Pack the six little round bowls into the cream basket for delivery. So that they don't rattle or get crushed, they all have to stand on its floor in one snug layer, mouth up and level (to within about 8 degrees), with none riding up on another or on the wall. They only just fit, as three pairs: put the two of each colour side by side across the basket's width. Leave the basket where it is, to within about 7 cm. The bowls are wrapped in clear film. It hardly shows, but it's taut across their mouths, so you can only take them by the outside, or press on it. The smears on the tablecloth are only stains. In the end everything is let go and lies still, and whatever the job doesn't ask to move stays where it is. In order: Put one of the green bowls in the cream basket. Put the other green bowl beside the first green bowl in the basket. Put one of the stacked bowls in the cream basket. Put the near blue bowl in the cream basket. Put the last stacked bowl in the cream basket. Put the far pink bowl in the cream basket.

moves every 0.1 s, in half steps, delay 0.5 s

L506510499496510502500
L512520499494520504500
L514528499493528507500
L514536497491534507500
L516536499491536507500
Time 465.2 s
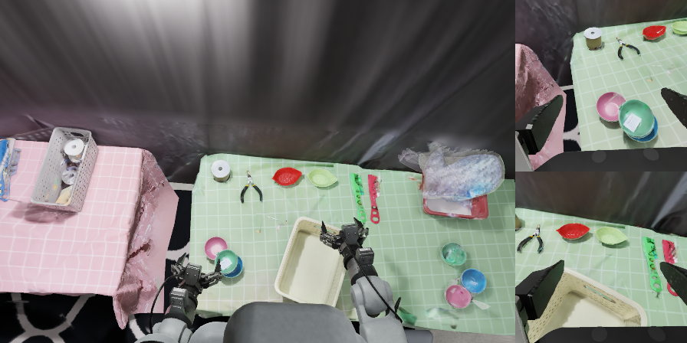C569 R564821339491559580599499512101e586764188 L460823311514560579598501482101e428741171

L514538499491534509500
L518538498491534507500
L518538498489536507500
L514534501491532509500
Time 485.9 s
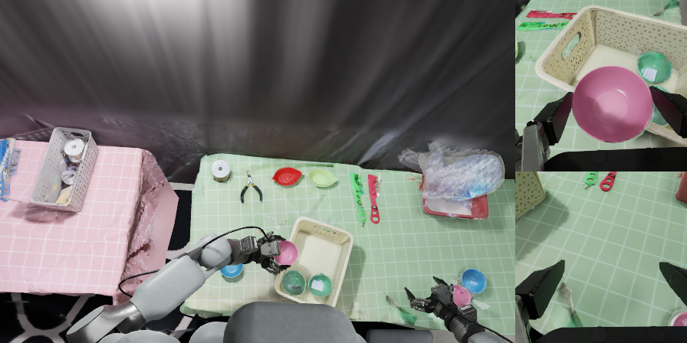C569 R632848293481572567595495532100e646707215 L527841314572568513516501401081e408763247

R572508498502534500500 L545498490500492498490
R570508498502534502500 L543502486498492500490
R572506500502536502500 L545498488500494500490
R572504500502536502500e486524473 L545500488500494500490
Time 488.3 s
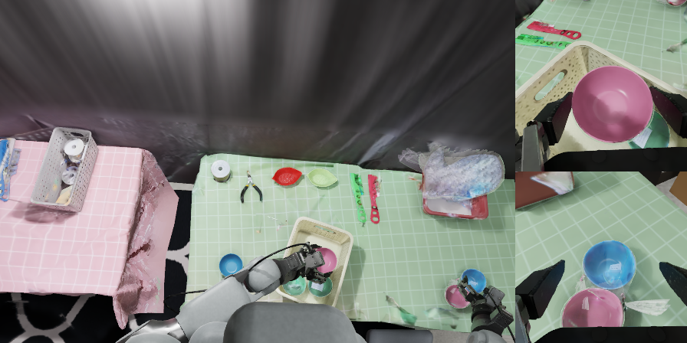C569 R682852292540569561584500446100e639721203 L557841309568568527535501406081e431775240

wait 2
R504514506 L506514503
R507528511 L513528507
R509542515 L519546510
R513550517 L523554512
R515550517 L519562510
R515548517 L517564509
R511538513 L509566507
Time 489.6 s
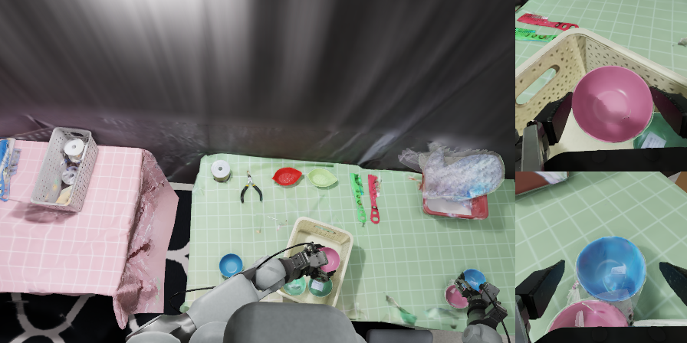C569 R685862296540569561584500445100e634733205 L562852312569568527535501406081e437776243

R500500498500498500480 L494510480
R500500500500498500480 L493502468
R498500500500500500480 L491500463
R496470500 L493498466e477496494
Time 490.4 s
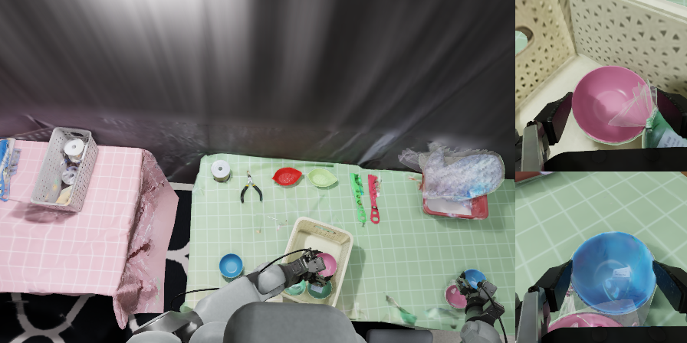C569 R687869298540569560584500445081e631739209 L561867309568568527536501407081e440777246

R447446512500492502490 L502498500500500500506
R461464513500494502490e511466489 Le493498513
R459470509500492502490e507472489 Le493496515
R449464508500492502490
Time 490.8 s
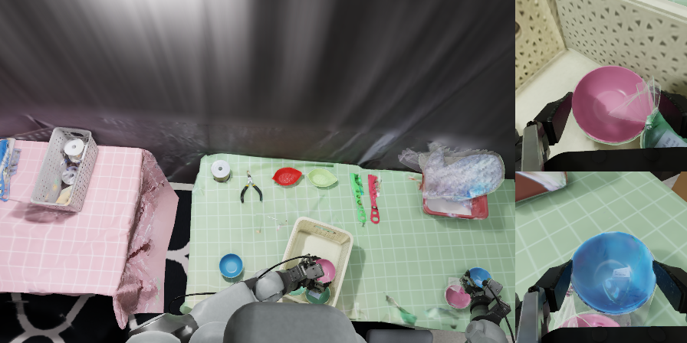C569 R686860298540569560584499446081e636731206 L560868305568568526535501406082e437776245

R443458513502490500490
R435460517502488502490 L488478495
R431466514500488502490 L475458490
R433470516500488502490 L465444493
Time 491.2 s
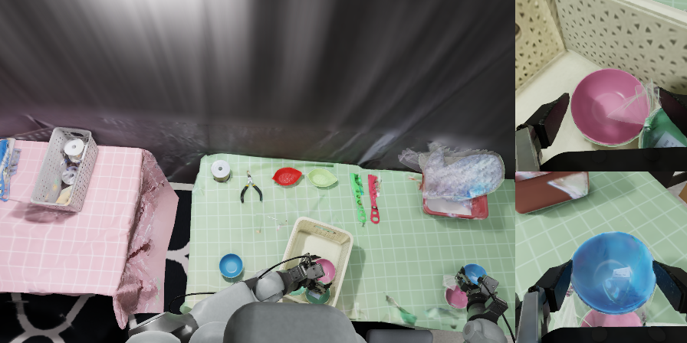C569 R678851300537569562587499450081e639722205 L561867305568568527536501407089e437776245

R431478514500488502490 L460440499
R453486510500492500490 L472456504
R451492512500492500490 L472458502
R443494513500488500490 L462450499
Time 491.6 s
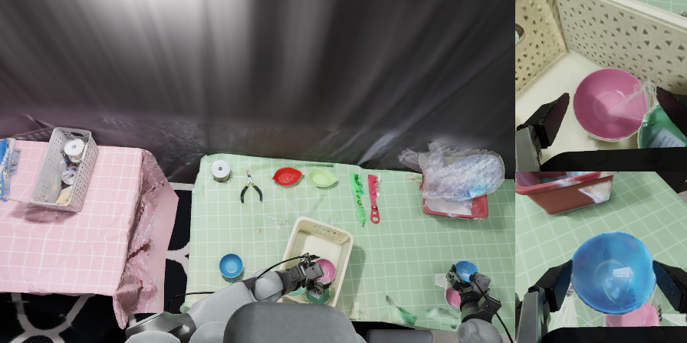C569 R667844302532569565590499456081e642714206 L559865304568569526535501406089e434775245

R451496510500490502490 L468460503500498498500
R451500510500490502490 L468460503500498498512
R437500513500486500490e493516489 L458458498500498500512
R425502516500486502490e491520487 L448466504500498500509
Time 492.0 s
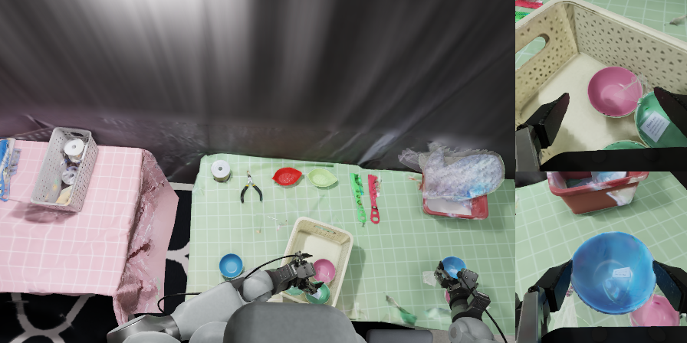C569 R656840304528569567593499463081e644709208 L552855304568568527535501406089e425773243

R425500518500488502490 L454476502e454472500
R425498520502486502490 L450488502500496500500
R423500516502484502490 L450494502
R425502514500486502490 L452502500
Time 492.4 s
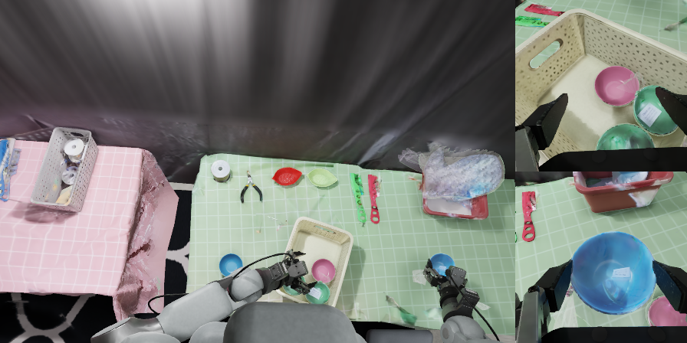C569 R646839307522569569596499471081e644709208 L544847304568568527536501407095e417769242

R425500516500486502490 L448506502
R425500518500484502490 L448508502500496500500
R425500516500486500490 L448510500
R425500516500486500490 L450510498
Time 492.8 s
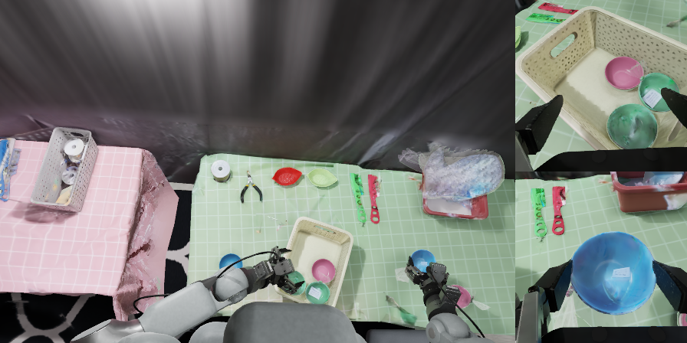C569 R631839310515569571598499481081e643713206 L534843305568568529538501407101e408764240

R423500516500486502490 L448510502
R425498518500486502490e485534491 L446512503498496500500
R425498518500486502490e483534491 L446514503
R425498518502486502490 L446514501
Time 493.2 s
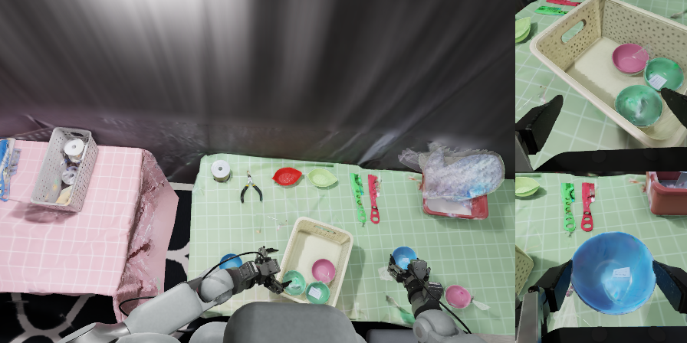C569 R617840313507569572600499492081e641718206 L524844305567568530539502408101e401759238

R425498520502484502490 L446514503498496502500
R423500514500484502490 L444514503
R425498518500486502490 L446512503
R423498516500486502490 L444514505
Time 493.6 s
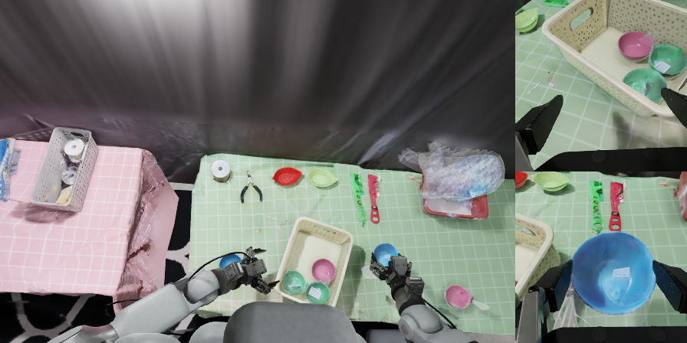C569 R602841315499570572600499502081e639724205 L514845305567567530540501408101e396754236

R423498518500484502490 L444514503500496500500
R423498516500484502490 L444514503
R425498518502484502490 L444514501
R423498516502484502490 L444512505498496502500
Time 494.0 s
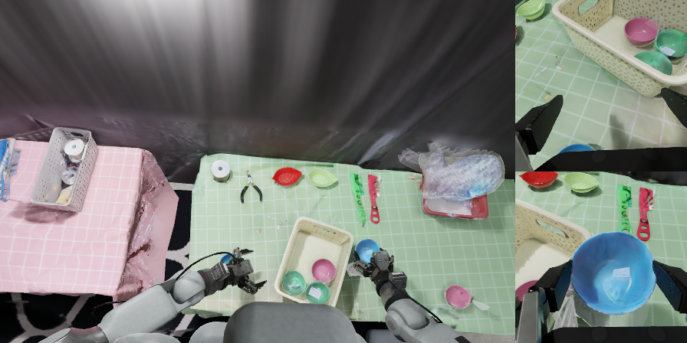C569 R589841318492569572599498512081e636730206 L505847305567568531541501409101e392749235

R425500516500486502490e475540510 L444514505e489484489
R433500516500488502490e475538508 L450512502e491486489
R445500515500490500490 L454512504500496500500
R457500510500490500490 L464508503
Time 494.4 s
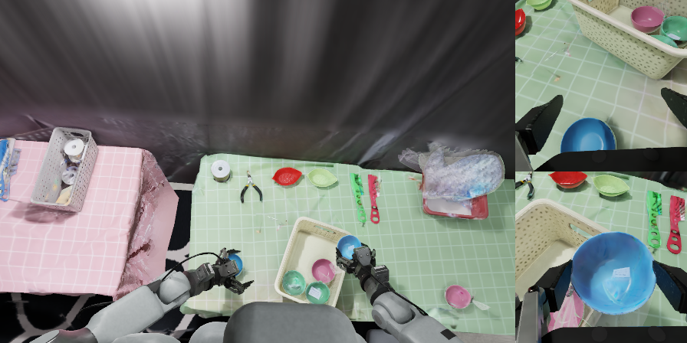C569 R572841322483569570597499524081e633737208 L493849306567567532542501409101e387744234

R472498506500494502490 L478506500
R480502504500496500490 L482504502
R476502504500496500490 L482504502
R474502504500496500490 L480506502498496502500
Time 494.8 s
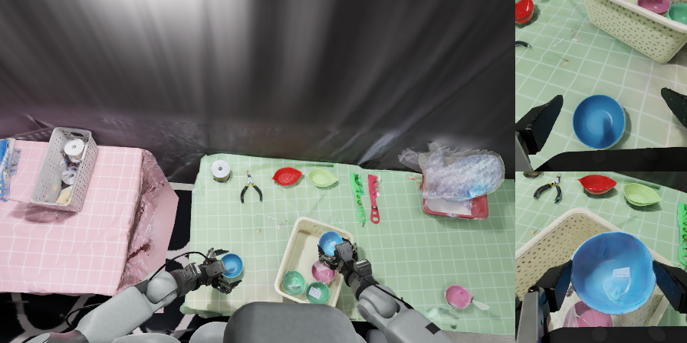C569 R558841324476569568594499534081e628744210 L484851306566568533543501410101e385741232

R480502504500496500490 L482506503
R484500503498496500490 L486504503
R484500503 L486502503
R482498505500496502490 L486502503
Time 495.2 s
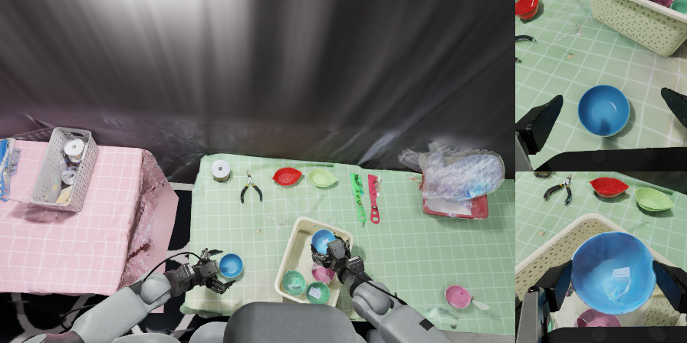C569 R553841326474569567593499537081e627747212 L480852306566567533544501410101e384739232

R480500502 L486504501
R490500503 L490504501
R496502500 L494502501
L496500502
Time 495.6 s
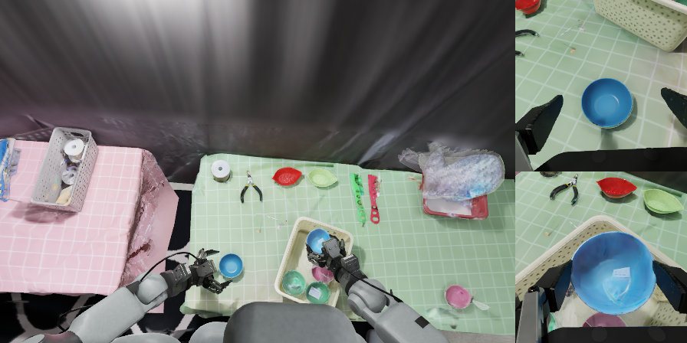C569 R549841326472570566592499540081e626749213 L477852307565568534545501411101e383738232

L496500502
hold
hold
hold
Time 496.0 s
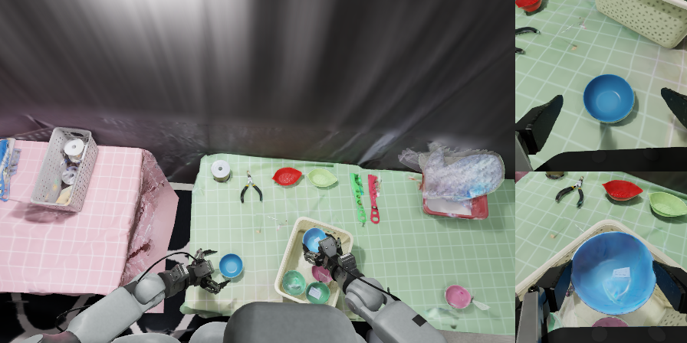C569 R546841327470569566591500542081e625750214 L475853307565568534545501411101e383738232

hold
hold
hold
R497514506 L502506502500490500500
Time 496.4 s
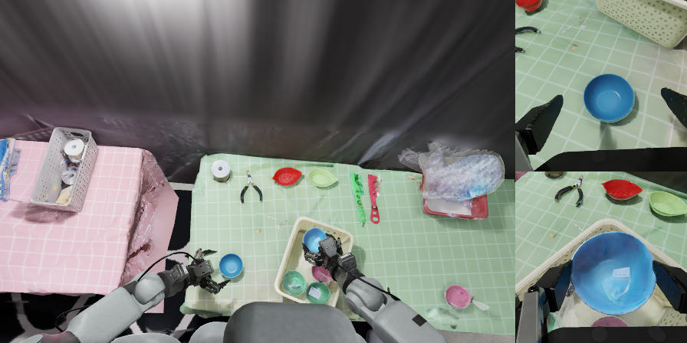C569 R547841327470569566591500541081e625750214 L475853307565568534545501411101e383738232

R493528513 L504510504500480500500
R493544517 L514516495500472498500
R494552519500498498490 L516516497500468498500
R496558518 L516520495498466498500
R497560516 L514516499498466498500
R501562510 L514518497498466498500
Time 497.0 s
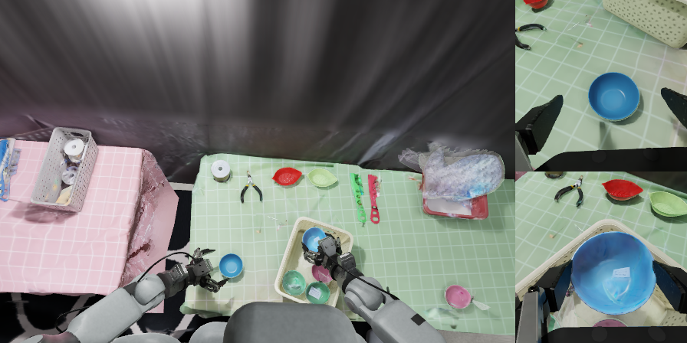C569 R546842327470569566591500542081e624751215 L474853308563568536548502412101e383738232

R502564504 L514520499500464498500
R504556500 L518536504500474498500
R504548498 L519550510498484498500
R502528504 L507546515500492500500
